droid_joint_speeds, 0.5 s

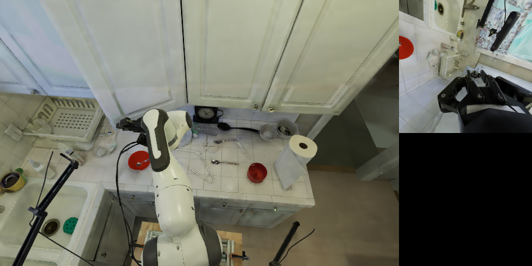R joints 18 -26 1 -130 73 115 -22, 416 344 520, 6 93 -36, -28 36 89, 32. Camera -102 -74 1291, 56 6 -82, 11 -99 0

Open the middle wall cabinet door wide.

[-0.01, -0.08, -0.26, -0.06, -0.16, -0.52, -0.14, 1.00]
